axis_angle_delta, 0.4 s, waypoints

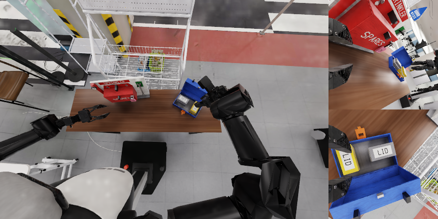R 481 -484 187, 25 17 -95, 68 -73 4, 50. L 416 149 149, 39 -88 -26, -87 -26 -41, 43. Camera 240 -253 854, 26 0 -97, 2 -100 0

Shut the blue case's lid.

right position: 4.4 1.7 6.7; rotation: 0.07 -0.25 -0.97 26.2; gripper: 3.0
left position: 0.0 0.0 0.0; gripper: 4.3
